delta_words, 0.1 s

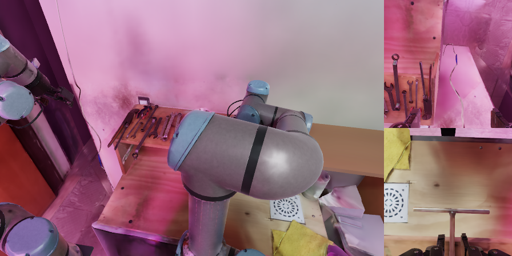R 230 704 703, 1 100 0, -99 1 17, 22. L -471 453 687, 5 88 48, -99 -1 11, 88. Camera 1029, 0 63 77, 100 0 0

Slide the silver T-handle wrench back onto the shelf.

R left 1 tipaway 0 close 1
